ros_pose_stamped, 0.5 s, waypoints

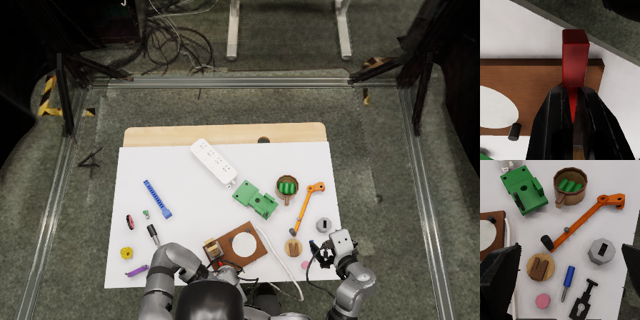R 225 -284 210, 72 31 -63, 36 -93 -5, 80. L 147 10 56, 15 7 -99, -46 89 -1, 8. Camera 65 -42 1196, 38 0 -92, -3 -100 -1
right_pose: {position: {x: 0.2247, y: -0.2835, z: 0.2099}, orientation: {x: -0.889, y: -0.154, z: -0.419, w: 0.100}}
right_gripper: {position: 0.0798}
left_pose: {position: {x: 0.1465, y: 0.0096, z: 0.0561}, orientation: {x: -0.235, y: 0.968, z: 0.015, w: 0.083}}
left_gripper: {position: 0.0077}

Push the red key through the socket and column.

right_pose: {position: {x: 0.2247, y: -0.2836, z: 0.2100}, orientation: {x: -0.889, y: -0.154, z: -0.420, w: 0.100}}
left_pose: {position: {x: 0.1532, y: 0.0110, z: 0.0558}, orientation: {x: -0.234, y: 0.967, z: 0.020, w: 0.097}}
left_gripper: {position: 0.0000}
